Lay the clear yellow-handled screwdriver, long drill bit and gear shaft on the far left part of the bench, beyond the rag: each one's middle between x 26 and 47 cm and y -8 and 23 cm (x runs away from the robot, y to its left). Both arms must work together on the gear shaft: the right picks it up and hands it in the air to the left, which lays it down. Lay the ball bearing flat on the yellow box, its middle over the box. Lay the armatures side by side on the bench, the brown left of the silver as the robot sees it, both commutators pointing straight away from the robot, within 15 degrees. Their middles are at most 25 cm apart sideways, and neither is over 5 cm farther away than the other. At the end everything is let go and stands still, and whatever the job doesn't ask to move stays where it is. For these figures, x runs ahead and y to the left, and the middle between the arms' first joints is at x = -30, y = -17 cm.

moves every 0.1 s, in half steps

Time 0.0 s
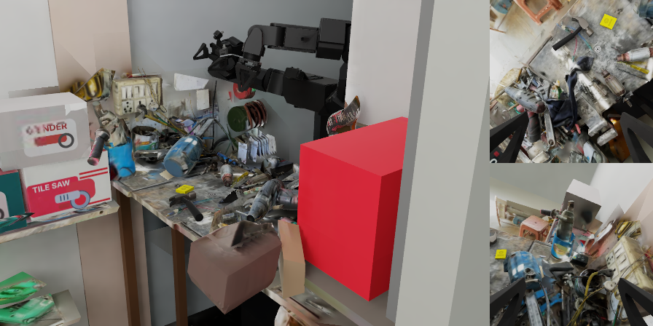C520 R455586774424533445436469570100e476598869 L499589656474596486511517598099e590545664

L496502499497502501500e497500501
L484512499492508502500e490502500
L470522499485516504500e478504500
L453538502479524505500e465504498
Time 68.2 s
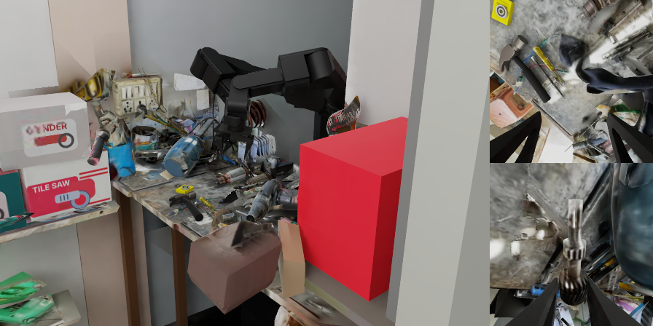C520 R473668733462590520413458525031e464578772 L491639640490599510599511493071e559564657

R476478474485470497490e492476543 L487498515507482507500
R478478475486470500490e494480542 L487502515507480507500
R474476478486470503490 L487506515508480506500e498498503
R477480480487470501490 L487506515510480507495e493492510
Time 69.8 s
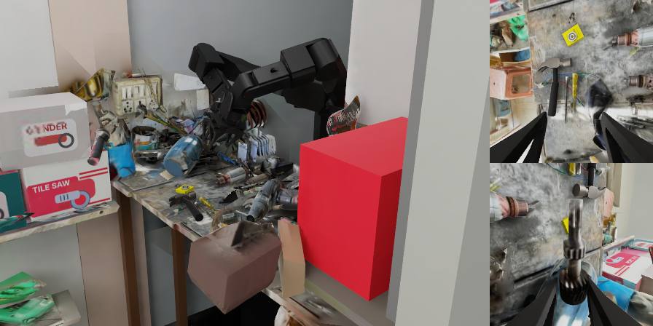C520 R464649709458574448438435456031e458577798 L478634655461590519581523554058e560557662

R469488474488478518490 L492500526508484503500
R467486478488480521490 L492502526508484503496
R465488481491482520490e489522517 L495502528509486501500
R463484480491482523490e488526518 L494502530512486501500
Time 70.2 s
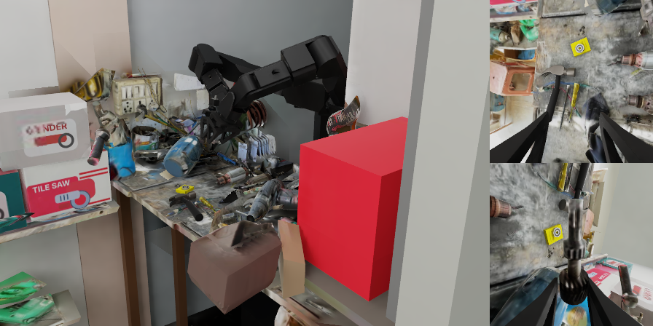C520 R462645703459563434460423451031e457578799 L475633659455587520572522566054e560556664

R462482474485484522490 L493500529511486502500
R467488478489484524490 L492500526511486502500
R466490479490484525490 L493500529512486501500
R465492481491486528490 L492502526512486501495
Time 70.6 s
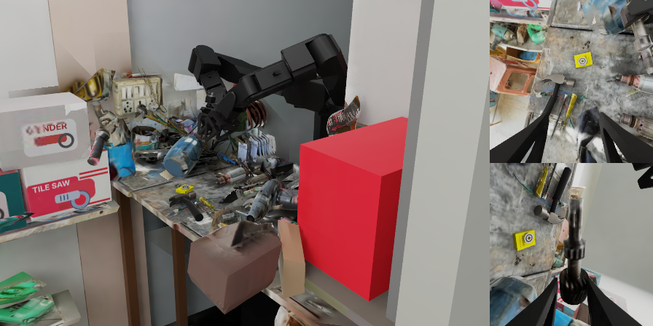C520 R459639697461548422484412455031e456580800 L472632663449583522562518576053e561555664

R463492480491488528490e488530504 L493500529512486501495
R467492478489488527490e488534504 L493500529511486502500
R468492476488490525490 L491500530512486503500
R463488480488492528490 L493502532513486502500
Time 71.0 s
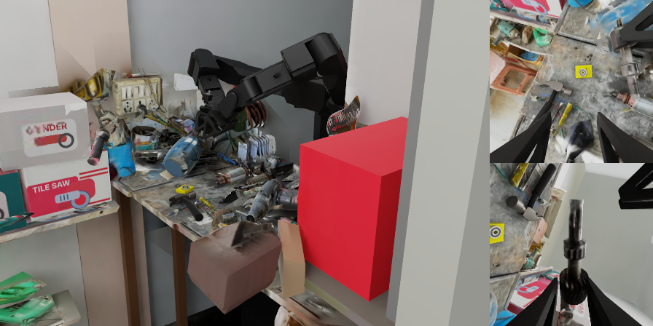C520 R456635691462532413509408462031e455583799 L469631666443579522550513585049e561554665

R464490478489492531490 L490500532513488502500
R467492478490492532490e491530492 L489498534513490502495
R472498474491492530490e489536488 L488496533515488503495
R472496474488496528490 L486502534513492502500
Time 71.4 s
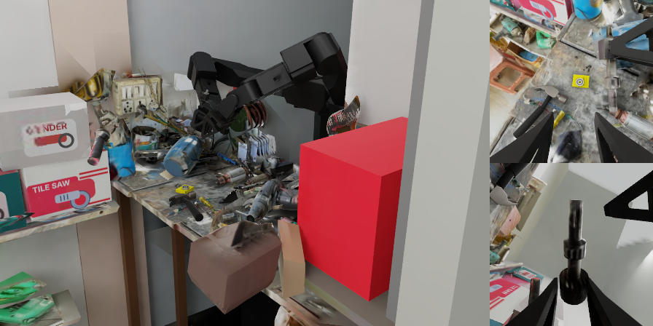C520 R453631686464515408534410472031e454586797 L467630669439576523540505591044e561554665

R469486471488496533490 L485510533509496501500e496518485
R472494474490498529490 L481518531509496501500e492526480
R469498479491500528490e494528484 L484530535513498499500
R473508486495502518490e491532492 L490538515507498497500
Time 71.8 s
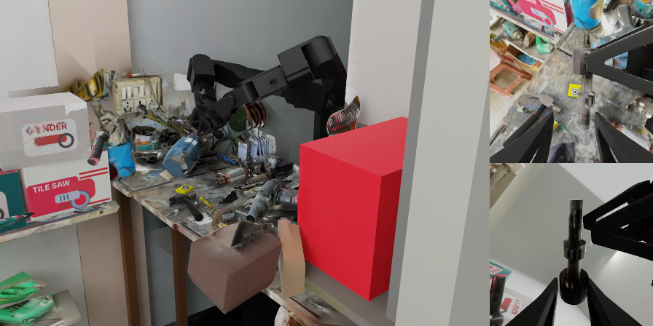C520 R450626681467499406554418482031e454588793 L463631674436573524537502593044e559556664

R475512495498504506490 L488532514
R483504496498502506490 L488526514e489532478
R486504495 L490520515e495532475
R488506497 L491518513507500500500
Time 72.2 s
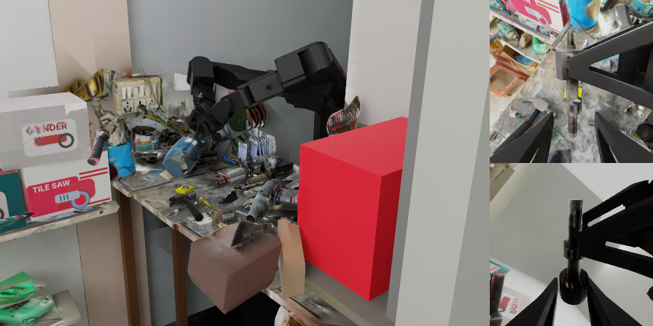C520 R449627680467497406556419482031e453591793 L460634677437573525538501592044e557560661

R488506499 L494518498
R488506499e494520505 L492518502
R488506499e494520505 L492520504
R488508504 L492520504e494528481
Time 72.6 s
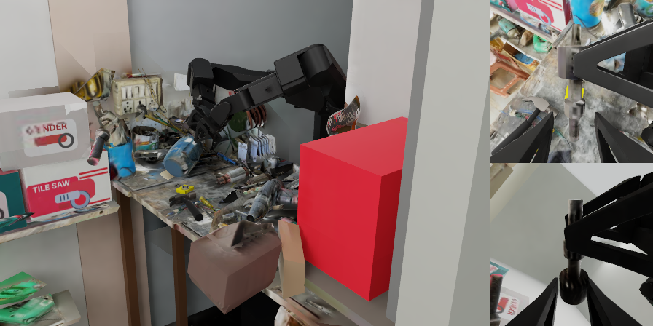C520 R449627679467497406557419483031e453592793 L459636676437574524537501593044e556562661

R491504503 L494514505501502498460e498526482
R493504503 L497512508506502499460
R493502503 L501508498503500499473
R493502503 L502506504501500498480
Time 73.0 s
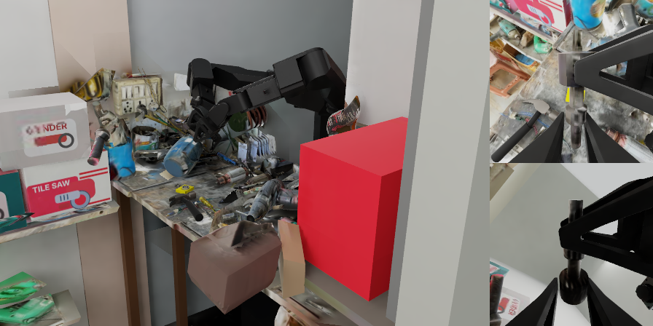C520 R449627679467497406557419483031e453592793 L458637676436573524537501593021e556564659

R493500503 L502508504501500498480
R495500504 L503506507503502499480
R496500502 L502508504
R496500502 L503506502
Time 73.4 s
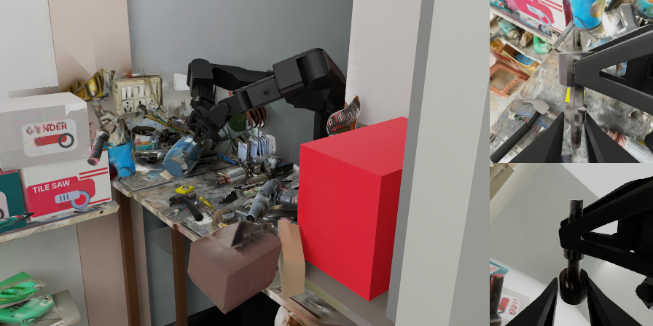C520 R449627680467497406557419483030e453593793 L458637676436573525537501593021e556564659

R496498502 L503506502
R496498502 L503504502
R496498502 L503504502
R496498502 L503504502
R496498502 L503504502
R496498502 L503504502
R496498502499502502522 L503504502
R496498502499502502522 L503504502
R497500501500502500519 L503504502
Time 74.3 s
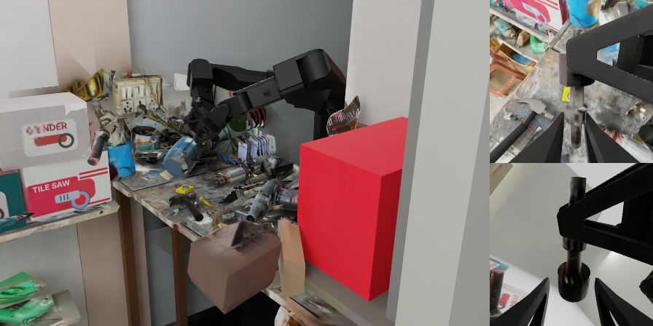C520 R447626680465496407557420482049e453593794 L459638678438574526538499592021e556565658

R511504495 L495496494
R516504494 L494492491
R513504495 L495492494
R512504496 L495494494
R512502503 L495496494
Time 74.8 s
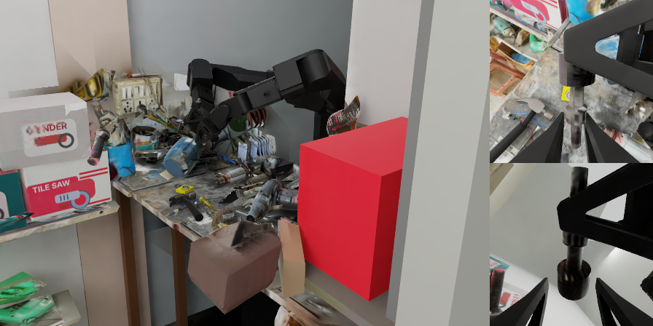C520 R446626681464496407557420482051e453593794 L459639677438574526538499593021e556565658

R514502512 L496496495
R522504535
R523506555
R518500558508498498500 L503504492498496496490e506512487
